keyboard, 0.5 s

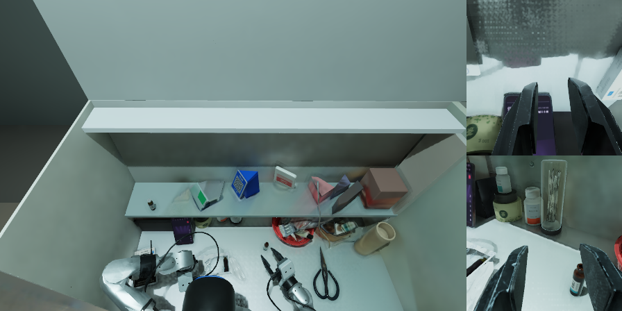R 132 864 278, -53 10 84, 84 0 54, 39. L -187 924 265, -24 94 23, -94 -16 -31, 21. Camera 990, 1 76 65, 100 -1 0

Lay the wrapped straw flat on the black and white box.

R> d1 f1 w2 L> d63 f6 s10 k6 e7 l6 x1
